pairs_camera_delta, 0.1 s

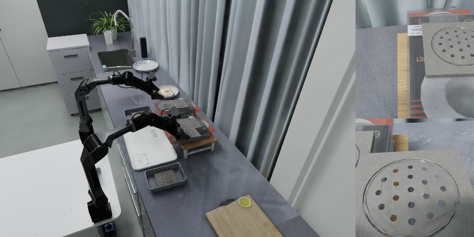R 23 64 1189, 72 32 61, 41 52 -75, 100. L -113 -155 1472, 76 33 56, 32 56 -77, 103. Camera 977, 0 -81 -59

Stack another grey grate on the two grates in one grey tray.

R: position x=-7 y=+21 z=-17 rotation rx=+0.5 ry=-0.9 rz=+0.4 grip=-14 | L: position x=+26 y=-6 z=-19 rotation rx=+2.0 ry=+1.0 rz=-4.0 grip=+1
